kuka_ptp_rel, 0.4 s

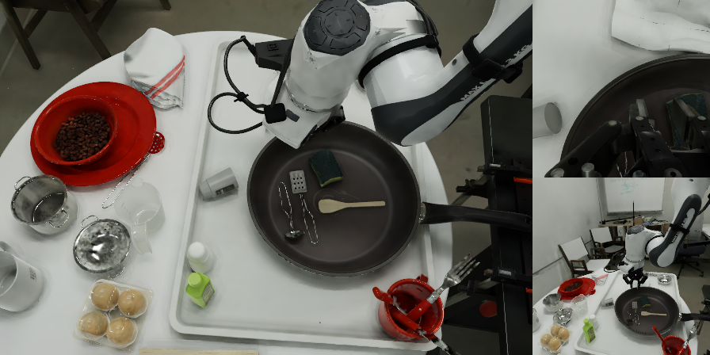R joints -24 29 10 -125 -41 157 -83, 555 -133 106, 9 -20 -98, -96 -28 -3, 30. Camera 557 303 785, 6 -45 -89, -99 -13 -1

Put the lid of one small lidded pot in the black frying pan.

PTP_REL {A1 -6.33, A2 1.64, A3 2.00, A4 3.13, A5 4.25, A6 -1.32, A7 -9.51}
GRIP(30.2)
